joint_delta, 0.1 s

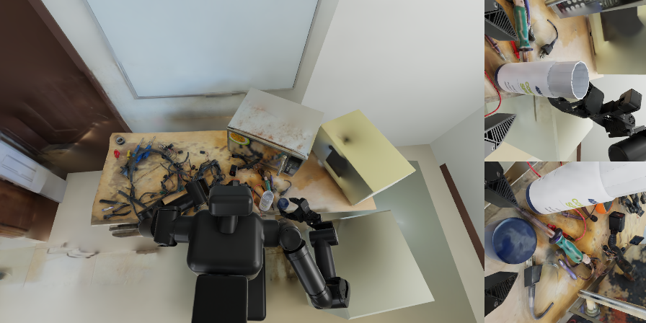R joints 57 -30 -31 -129 -15 12 48, 250 -304 42, 55 55 -63, 71 -70 0, 85. L joints -15 39 -48 -137 19 43 -34, 246 -115 122, -1 -88 -47, -100 1 0, 94. Camera -163 -43 1329, 47 0 -88, 5 -100 2

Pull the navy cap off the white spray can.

R560527419484472474543501 L500500500500500500500499
